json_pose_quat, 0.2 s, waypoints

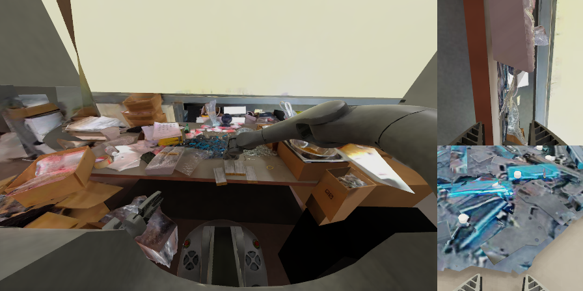R 492 -50 23, 67 2 -74, 3 -100 0, 35. L 160 323 30, 94 -33 0, 0 0 100, 38. Base. Camera -236 23 564, 86 0 -51, 0 -100 0
{"right": {"position": [0.492, -0.050, 0.023], "rotation": [0.006, -0.934, -0.011, -0.357], "gripper": 0.035}, "left": {"position": [0.160, 0.323, 0.030], "rotation": [0.577, 0.576, 0.408, 0.411], "gripper": 0.038}, "base": [0.000, 0.000, 0.000]}

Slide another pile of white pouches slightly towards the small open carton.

{"right": {"position": [0.492, -0.050, 0.019], "gripper": 0.036}, "left": {"rotation": [0.577, 0.577, 0.408, 0.410], "gripper": 0.039}}
